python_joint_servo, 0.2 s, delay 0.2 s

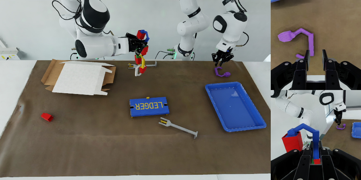R joints -12 2 35 -109 67 88 -100, 369 25 347, -55 77 -33, 84 50 -22, 14. L joints 20 -46 3 -169 7 128 28, 266 565 88, 4 9 -100, -11 -99 -9, 27. Camera 1041 -46 876, -58 3 -82, 2 100 2
right.servo_j([-0.215, 0.029, 0.613, -1.902, 1.167, 1.536, -1.738])
right.gripper.move(0.014)
left.servo_j([0.343, -0.810, 0.058, -2.952, 0.123, 2.233, 0.492])
left.gripper.move(0.027)

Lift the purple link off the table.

right.servo_j([-0.163, 0.317, 0.629, -1.682, 1.087, 1.389, -2.012])
right.gripper.move(0.000)
left.servo_j([0.372, -0.776, 0.061, -2.938, 0.157, 2.238, 0.496])
left.gripper.move(0.028)
